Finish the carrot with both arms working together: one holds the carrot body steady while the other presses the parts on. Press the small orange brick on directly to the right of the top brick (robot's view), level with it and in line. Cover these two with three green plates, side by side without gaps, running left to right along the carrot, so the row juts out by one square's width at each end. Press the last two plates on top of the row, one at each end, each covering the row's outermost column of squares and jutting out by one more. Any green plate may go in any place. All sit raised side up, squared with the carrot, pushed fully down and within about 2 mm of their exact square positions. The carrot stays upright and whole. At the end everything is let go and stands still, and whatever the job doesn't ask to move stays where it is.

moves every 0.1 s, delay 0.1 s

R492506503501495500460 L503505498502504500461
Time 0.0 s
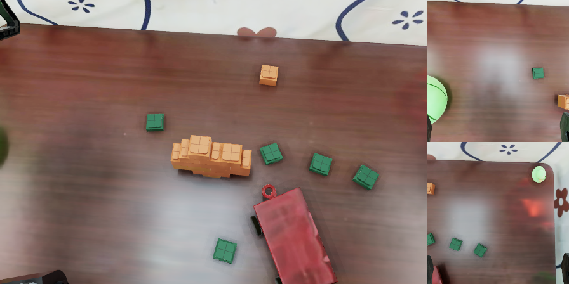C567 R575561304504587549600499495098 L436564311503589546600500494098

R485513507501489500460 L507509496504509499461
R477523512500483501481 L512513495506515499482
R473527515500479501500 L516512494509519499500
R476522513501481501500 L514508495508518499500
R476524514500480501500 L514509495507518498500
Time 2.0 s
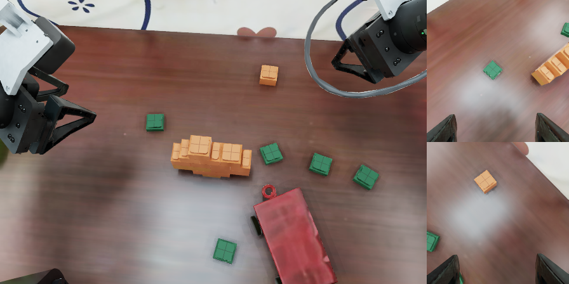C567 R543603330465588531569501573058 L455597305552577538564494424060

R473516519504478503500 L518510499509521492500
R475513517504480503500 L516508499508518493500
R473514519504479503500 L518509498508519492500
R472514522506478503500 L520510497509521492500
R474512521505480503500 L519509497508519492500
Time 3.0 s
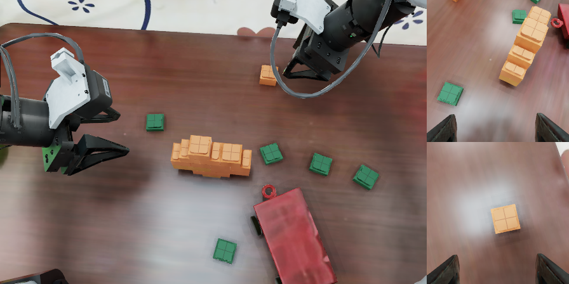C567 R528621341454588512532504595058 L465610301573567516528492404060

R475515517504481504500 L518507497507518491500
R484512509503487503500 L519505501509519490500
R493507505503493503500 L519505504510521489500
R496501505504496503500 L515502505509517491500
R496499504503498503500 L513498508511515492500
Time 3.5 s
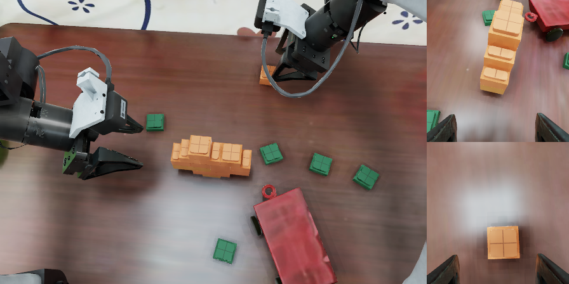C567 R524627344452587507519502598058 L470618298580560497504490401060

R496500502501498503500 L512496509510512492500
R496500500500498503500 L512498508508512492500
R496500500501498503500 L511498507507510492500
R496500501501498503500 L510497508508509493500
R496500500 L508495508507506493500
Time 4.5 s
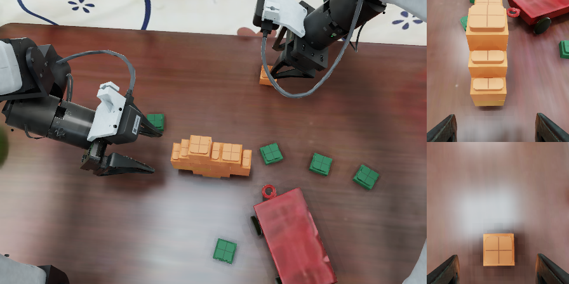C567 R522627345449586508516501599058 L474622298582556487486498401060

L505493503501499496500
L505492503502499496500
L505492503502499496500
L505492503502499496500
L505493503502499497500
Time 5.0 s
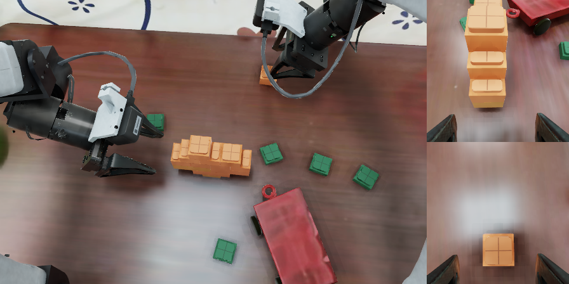C567 R522627345449586508516501599058 L475622298582555487486498401060

L503495503
L502496502
L501497501
hold
hold
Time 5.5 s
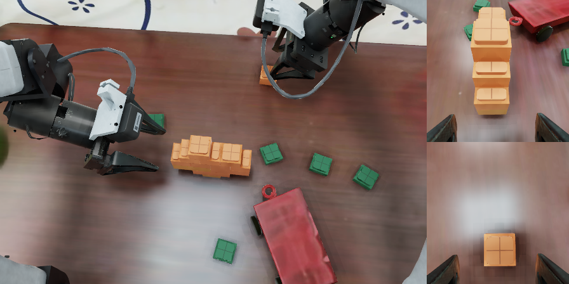C567 R522627345449586508516501599058 L476620298584554489487499401060

hold
hold
R498507501 L503504500
R496515501 L507507500
R497521500 L512511498
R497523498497501499500 L513513497496499500500
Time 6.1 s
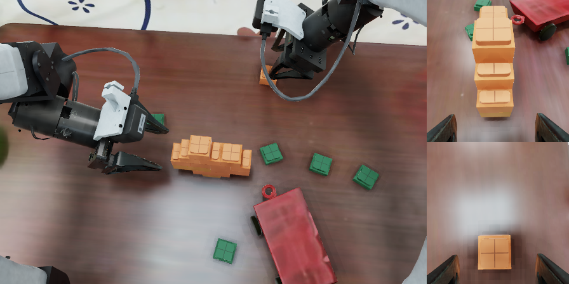C567 R522630346449586509516499599058 L478623299583554490486502401060

R496519498497501499500 L512512497495499499500
R496512498 L508508497494498499500
R497509499 L507508497494499499500
R498507500 L506510497494499500500
R498508500 L506511497495499500500
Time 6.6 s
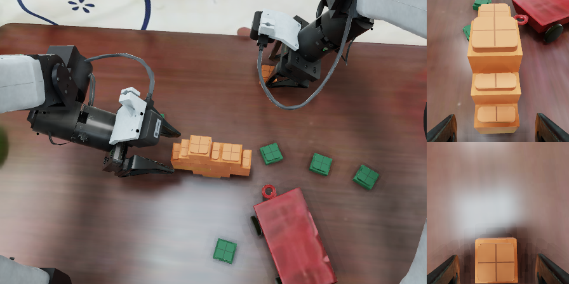C567 R522636346449586508517501599058 L482625299583554489486502401060

R499508499 L505512496494499500500
R499506499 L506510496495499500500
R499504498 L507509498496499500500
R499502499 L506507497496499500500
R499502499 L503505497496499500500
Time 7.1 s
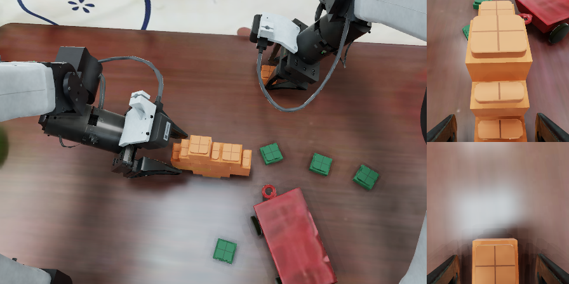C567 R522637346449586508517501599058 L484627299583554490487501401060

R499501500 L501504498496499500500
L500504499
L500504499
L500504499
L500503499
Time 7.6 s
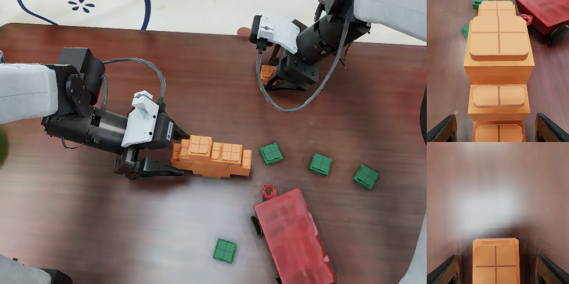C567 R522638345450586507517502599058 L485627298583554489487500401060

L500504499
L500503499
hold
hold
hold
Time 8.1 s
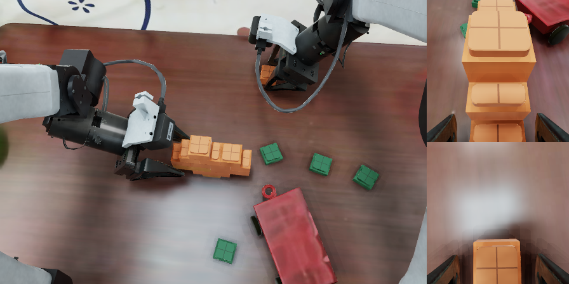C567 R522638345450586507517502598058 L485628298583554489487498401060

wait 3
R499499501501499501460 L500500500500500500460
R499499500501499500460 L500500500500500500460
R499499500501499500463 L500500500500500500460
R499499500501500501471 L500500500500500500470
R500499501501500501471 L500500500500500500471
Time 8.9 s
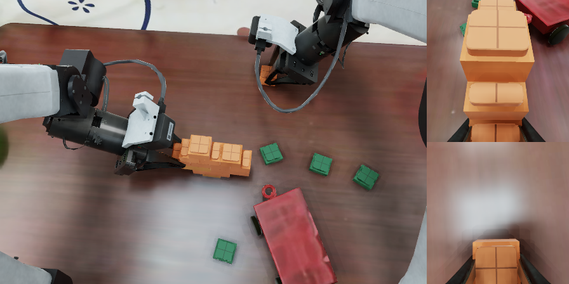C567 R521638345450586507517502599030 L485628298583554489487498401029

R500499500501500500471 L500500500500500500471
hold
hold
hold
hold
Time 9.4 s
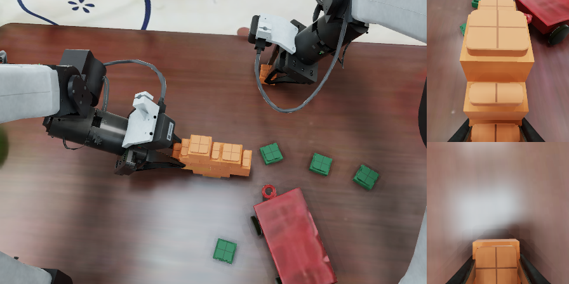C567 R521638346450586508517501599030 L485628298583554489487498401029

hold
hold
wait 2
R499477502502500501490
R497456505505500502490
R491438493507499502490
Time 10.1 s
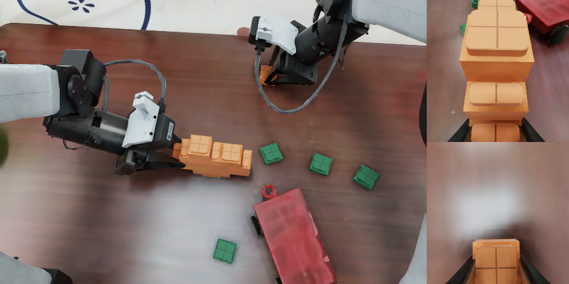C567 R522637343450587505517504598030 L485628298583554489487498401029

R485424485510499503490
R479428468510498503490
R476442454507498503490
R479462453502499502490
R483473460
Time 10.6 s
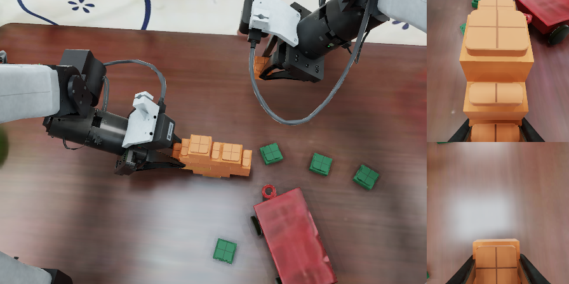C567 R513611328447584512512493599030 L485628298583554489487498401029

R487478464500501501490
R491484474
R491482475
R490482472
R488481465500501501490
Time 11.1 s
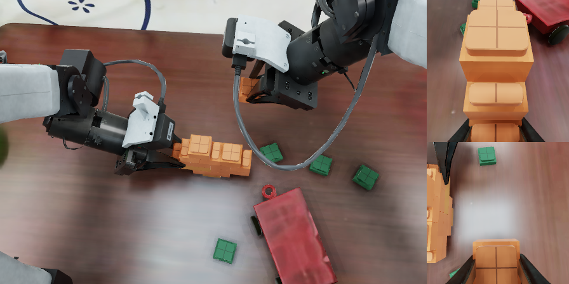C567 R508606315446584511511494599030 L485628298583554489487498401029

R491483474
R488490475
R484498475
R482500475500501500490
R487498483
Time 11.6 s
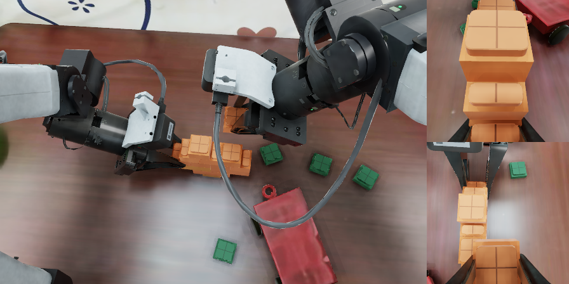C567 R501604301445583510508494599030 L485628298583554489487498401029

R495503492499503499490
R500508498498503498490
R502510501498503497490
R502510501498502497490
R501510501498501497490
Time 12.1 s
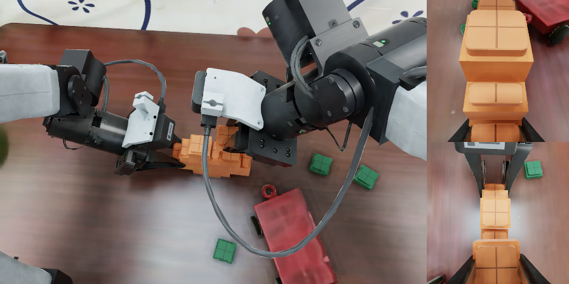C567 R501607298447584508510496599030 L485628298583554489487498401029

R501511502497501498490
R501511502497501498490
R500511502497501498490
R500509503498501498490
R500507503
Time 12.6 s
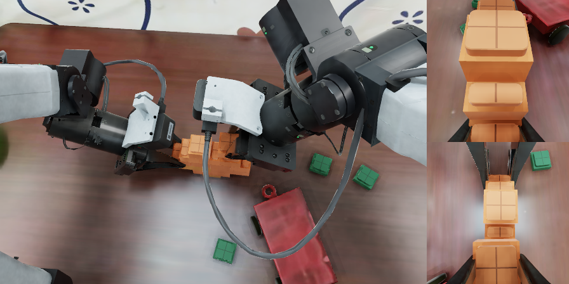C567 R501610298449586505510500600030 L485628298583554489487498401029

R500504503
R500502504
R499502504
R499502504
R499502504
R499501504
R499499503
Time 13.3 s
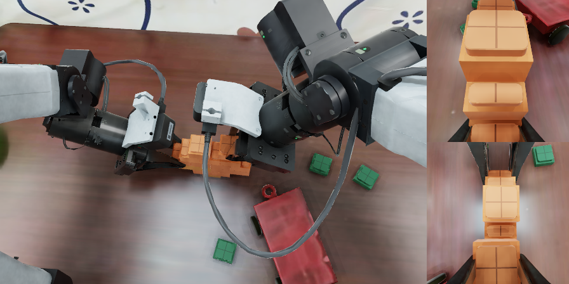C567 R502612298450586505511501599030 L485628298583554489487498401029

R499498503
R499497503
R499497502
R499497502
R499497502
R499497502
R499497502
R499497502
R499498502
R499498501
hold
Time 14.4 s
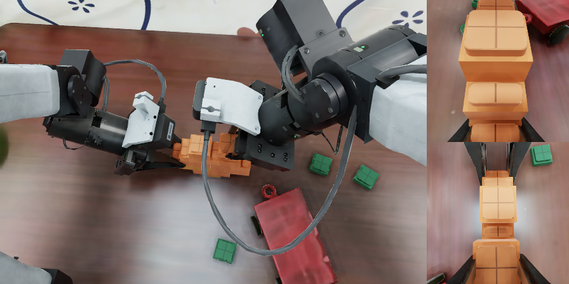C567 R501611298450586505511500599030 L485628298583554489487498401029

hold
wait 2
R498504500
R496507501500501499490
R497507500
R498509499
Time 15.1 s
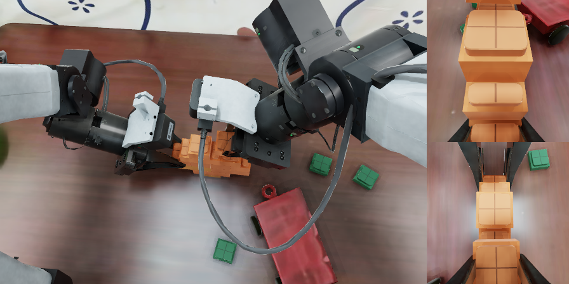C567 R500612299449586506511499599030 L485628298583554489487498401029

R499510499
R499512498
R501511496
R501511495497501499490
R501511494497501499490
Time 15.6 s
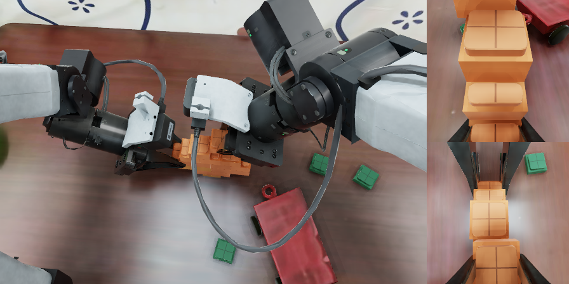C567 R498613301449586508512498599030 L485628298583554489488498401029

R501511494497500498490
R500511493497500499490
R500510493497500499490
R500509493497500500490
R500509493497500500490
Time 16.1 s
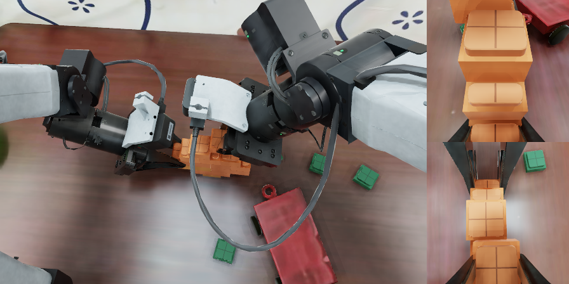C567 R498613301450586508512498599030 L485628298583554489488498401029

R500508492497499500490
R500508492497499500490
R500508492497499500490
R500506493
R500503495
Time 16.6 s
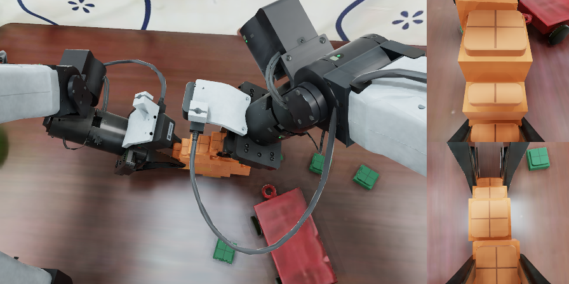C567 R498615300450587507512499599030 L485628298583554489488498401029

R500501498
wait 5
R501504496498499499490
R502508493496499499490
R503509490495499498490
R504510489495499498490
R507514486493499496490
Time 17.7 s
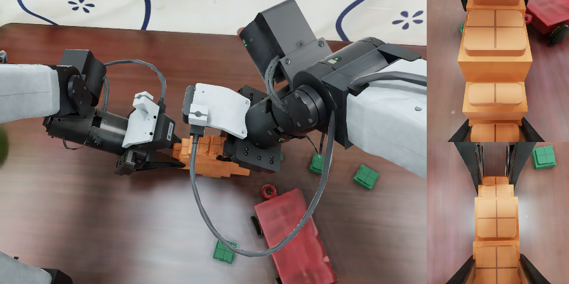C567 R498616299450586506511500599030 L485628298583554489487499401029

R510519482491499494490
R516524489493501490490
R522530496496503487490
R526536482490502484490
R531541468483501482490
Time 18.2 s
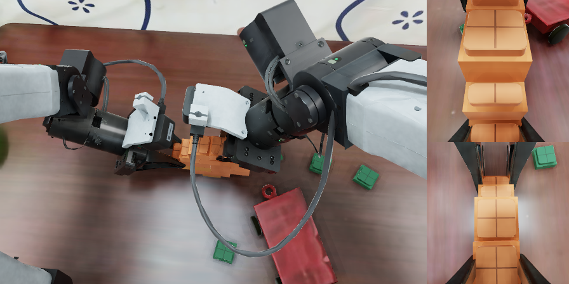C567 R498617299451587505512501599030 L485628298583554488487499401029

R531540462481500481490
R529537475487501482490
R527535487493502483490 L498500502
R518525491496502489490 L498500502
R510516495497501494490 L498500502
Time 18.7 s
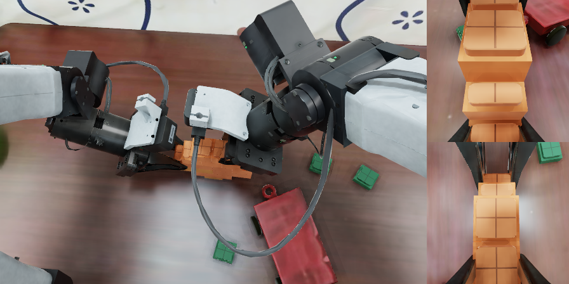C567 R499617298451587504512502599030 L485628297583554487486499401029

R502507501501500499490 L498500502
R496500506504499502490 L498500502
R497501504503499501490 L498500502
R499501503
R499501502
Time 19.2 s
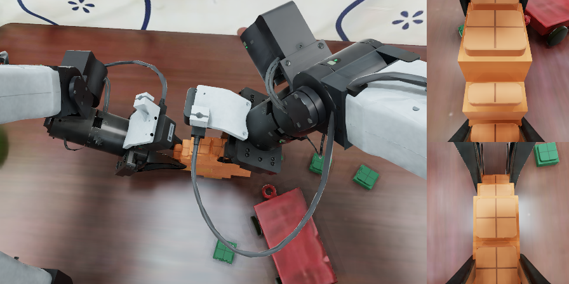C567 R498617299450587505512501599030 L485628298584554488487498401029

R499501502
R499501502
R499501502
R499501502
R499501502
R500501502501500500529
R499501502501500500529
R500501502501500500522
R501499502
R502499503
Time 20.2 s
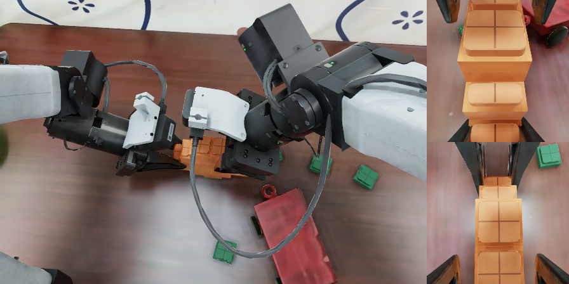C567 R498617298450586504511502599057 L485628298584554488487498401029

R502499502
R507481507505502500500
R513464512508503500500
R516455512508502500500
R516449517510500502500
R520470518507495502500
R524491517504489501500
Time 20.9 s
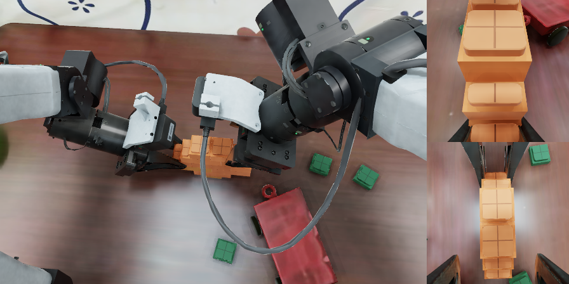C567 R505608300451587505511500599057 L485628298584554488487498401029

R526504517503484501500
R525509517503480502500
R526511517505477504500
R526513518506475505500
R517506515507481505500
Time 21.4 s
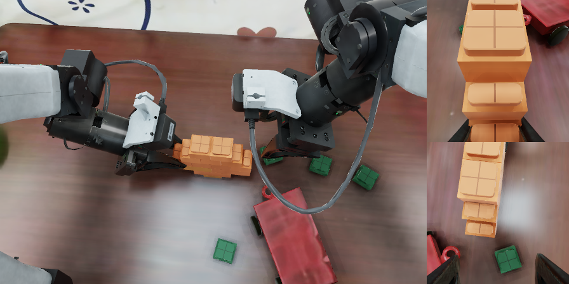C567 R517617304452587492491504599057 L485628298583554488487498401029

R514508514507482505500
R513509513506483505500
R515513513504484504500
R514512512504486503500
R508504511505490503500
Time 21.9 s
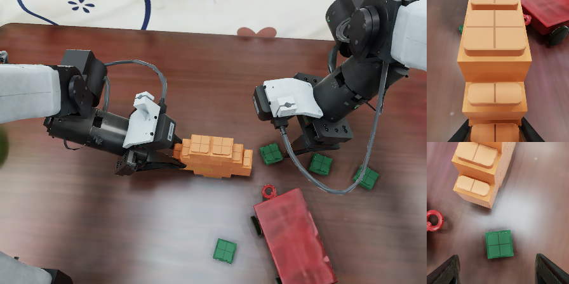C567 R522624305451586484473503596057 L485628298583554488487498401029

R502501508505493503500
R499501506503496503500
R497503504501498503500
R496505502
R496505501
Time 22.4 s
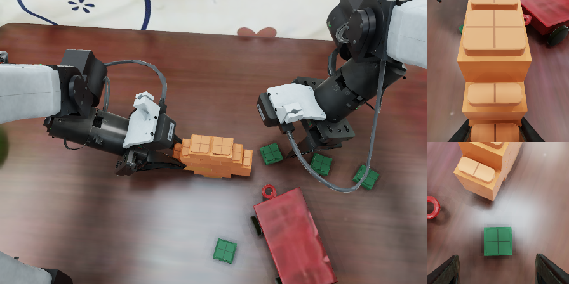C567 R522626306450585483468500595057 L485628298583554488487498401029

R497506497499499502500
R497508495497499501500
R497507496
R497504497
R497502497
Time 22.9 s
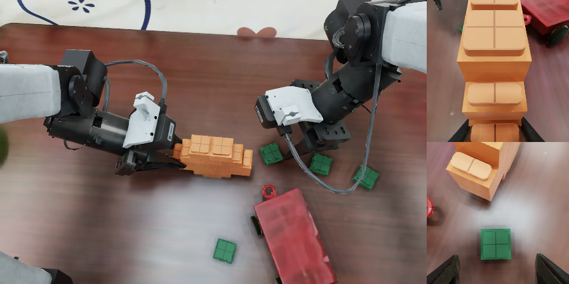C567 R521628306450585482468501595057 L485628298583554488487498401029

R498501498
R498501498
R498501498
R498501498
R499501499
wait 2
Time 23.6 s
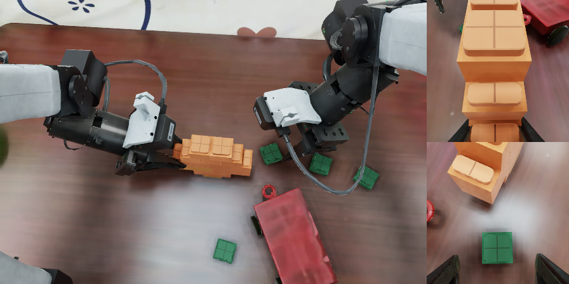C567 R520629305449584481467501594057 L485628298583554488487498401029

hold
hold
R497510496499500500500
R495519493497499500500
R494524488495499499500
R497517491495500499500
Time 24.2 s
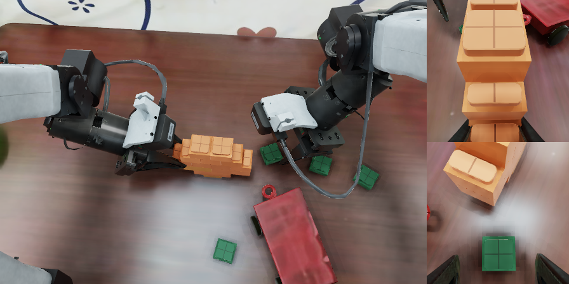C567 R519634303449584479466503594057 L485628298583554488487498401029

R497513495
R497512498
R497513497
R497511496
R498508498
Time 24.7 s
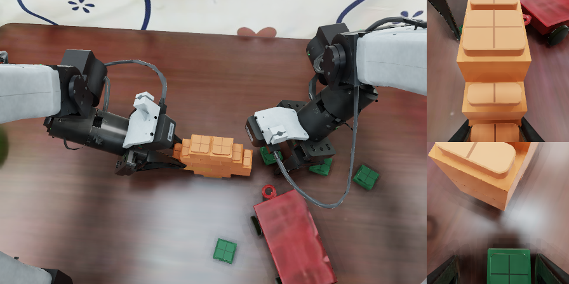C567 R518639302450583477465504594057 L485628298583554488487498401029

R499503501500501500500
R501501503501502500500
R503500506503502500500
R503499506503502499500
R504499504502502499500
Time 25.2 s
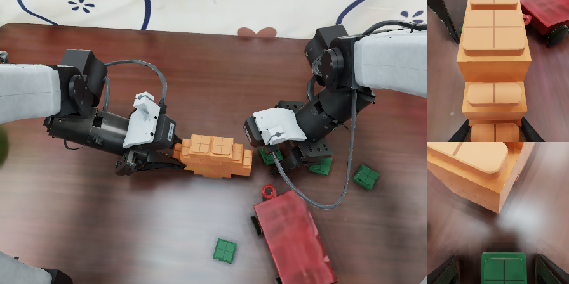C567 R517639303448583479465502594057 L485628298583554488487498401029

R504499503
R504499503
R504499503
R504499503
R503499502
R503499502
R503499502
R503499502
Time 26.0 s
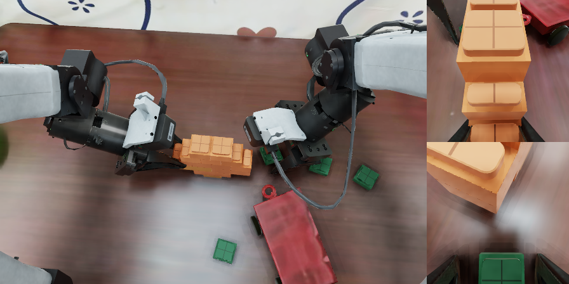C567 R517639303448583480466501594057 L485628298583554488487498401029

R503499502
R502499502
R502499501
hold
hold
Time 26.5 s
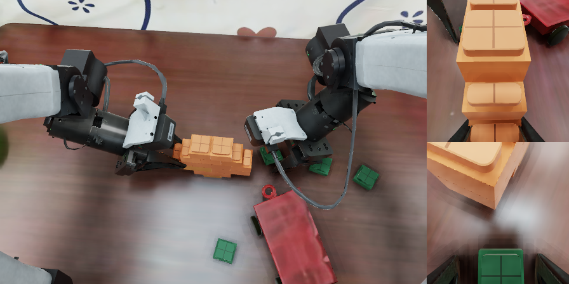C567 R518639304449584481466501594057 L485628298583554488487498401029

hold
hold
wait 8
R499499500500500501460
R499499500500500501460
R499499500500500500464
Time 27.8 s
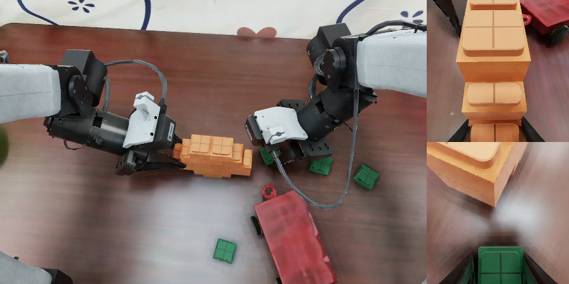C567 R518639304449584481466501594030 L485628298583554488487499401029

R499499500500500500471
R499500500500500500471
R499500500500500501471
hold
hold
hold
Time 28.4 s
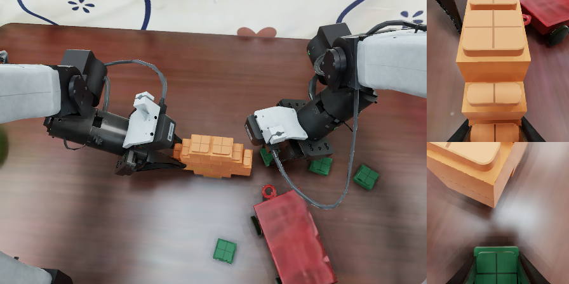C567 R518639304449584481467501594030 L485628298583554488487499401030

hold
R503488512501502500490
R506475525502504500490
R501454534504506501490
R494439537507507501490
R483431521506509502490
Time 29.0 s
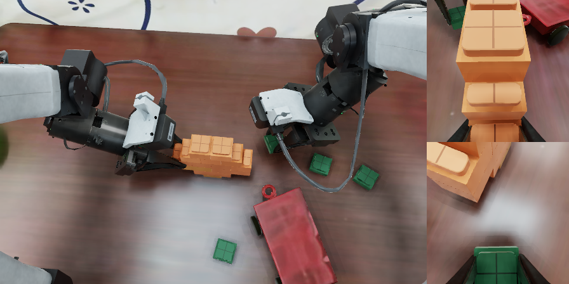C567 R519626311448584485472500596030 L485628298583554488487499401030

R475428510506510502490
R469433495504512501490
R465438488502514501490
R465457482499517500490
R466474480497519500490
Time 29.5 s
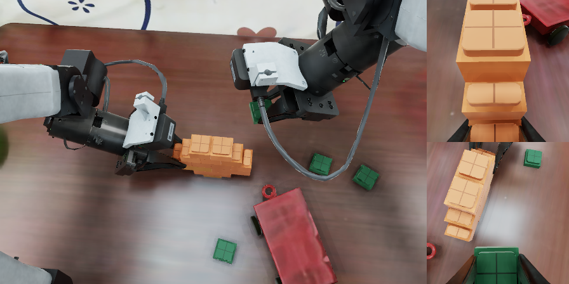C567 R508602307444583497484493598030 L485628298583554488487499401030

R471489480495519499490
R475507481492519497490
R478516488493518497490
R481519491493516497490
R486517493494514496490
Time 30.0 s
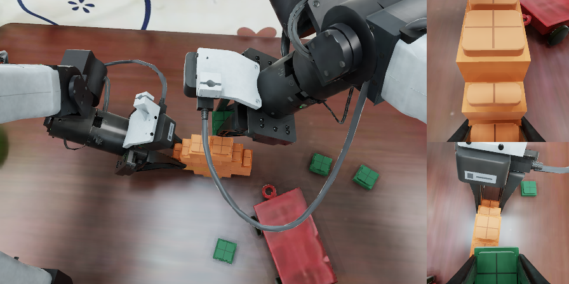C567 R495602301443582505503496600030 L485628298583554488487499401030

R489513495496512497490
R494512498498509497490
R498512499498506497490
R500512501498503496490
R499512501498502497490
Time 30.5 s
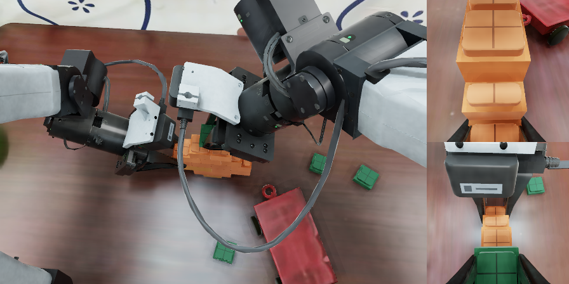C567 R494606300444583507511499599030 L485628298583554488487499401030

R499514501498501497490
R499516500498500496490
R499516500498500496490
R499514501498500496490
R499512500498500496490
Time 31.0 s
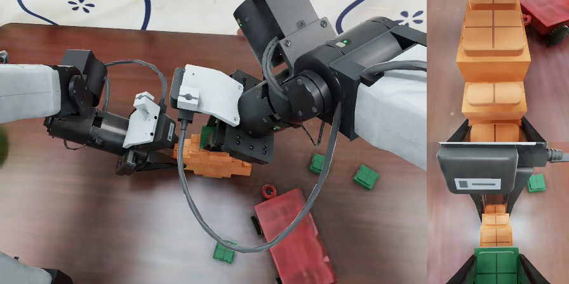C567 R494607300444583507511500599030 L485628298583554488487499401030

R499511500499500497490
R499510500499500497490
R499510500499500497490
R499508500499500497490
R499505501
